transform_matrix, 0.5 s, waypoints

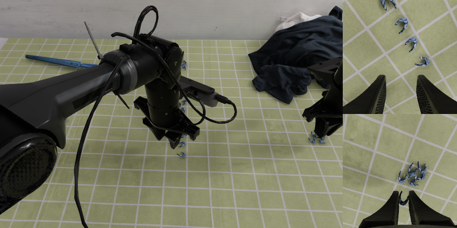R 403 -308 49, -1 0 -100, 31 -95 -1, 12. L 385 27 48, 6 -5 -100, -60 -80 1, 31. Camera 11 18 525, 68 0 -73, 0 -100 -1
right matrix: 0.949 0.315 -0.013 0.403 0.315 -0.949 0.001 -0.308 -0.011 -0.005 -1.000 0.049; gripper: 0.012
left matrix: 0.796 -0.603 0.060 0.385 -0.600 -0.798 -0.052 0.027 0.079 0.005 -0.997 0.048; gripper: 0.031

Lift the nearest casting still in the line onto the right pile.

right matrix: 0.957 0.290 -0.015 0.410 0.290 -0.957 0.002 -0.331 -0.014 -0.006 -1.000 0.041; gripper: 0.000
left matrix: 0.758 -0.650 0.052 0.376 -0.649 -0.760 -0.044 0.006 0.068 0.000 -0.998 0.034
